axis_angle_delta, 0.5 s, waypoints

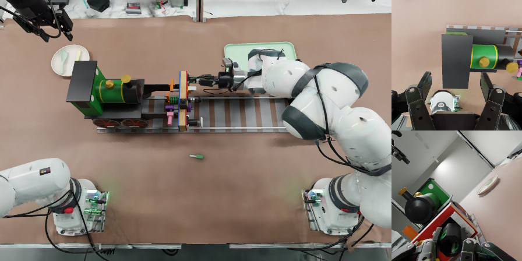R 490 41 139, 1 100 1, 73 0 -68, 28. L 437 456 462, 2 -3 -100, 3 -100 3, 70. Camera -92 21 1039, 35 1 -94, 0 -100 -1

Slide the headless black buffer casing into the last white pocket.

right position: 0.2 0.0 -1.2; rotation: -0.89 0.39 -0.22 0.6; gripper: 0.0
left position: 0.6 -0.2 -4.6; rotation: 0.73 0.66 -0.17 2.8; gripper: 7.0
